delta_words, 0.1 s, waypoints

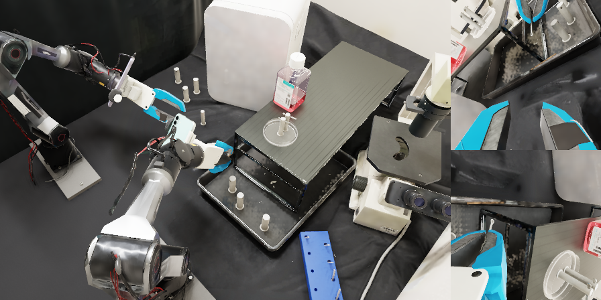R 6 778 590, 41 70 59, 46 -71 53, 2. L -141 764 735, 87 39 -31, -50 69 -53, 30. Camera 904, 0 79 62, 100 0 0

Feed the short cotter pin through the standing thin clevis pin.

R left 39 down 2 away 41 tipaway 10 ccw 4 tipleft 6 close 2 L left 2 up 1 near 5 tipaway 1 cw 1 tipright 1 open 1
